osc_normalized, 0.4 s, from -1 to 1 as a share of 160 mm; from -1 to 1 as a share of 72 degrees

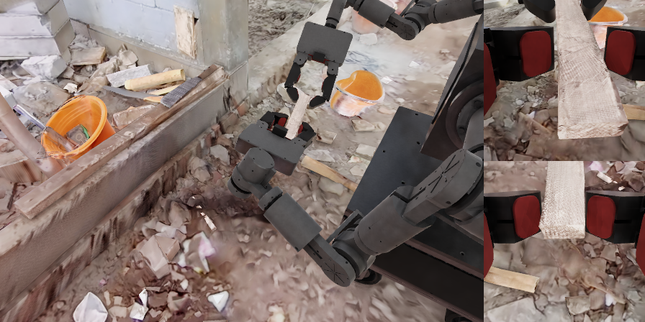R 489 -168 339, -7 71 -70, 97 20 11, 16. L 474 -42 345, 15 -95 -27, -97 -9 -21, 21. Camera 135 823 1058, 37 -61 -70, -84 -54 2

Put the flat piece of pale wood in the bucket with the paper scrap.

[0.013, -0.002, 0.006, -0.001, 0.001, -0.005, 1.00, 0.006, 0.008, -0.017, 0.004, -0.003, 0.001, -0.92]
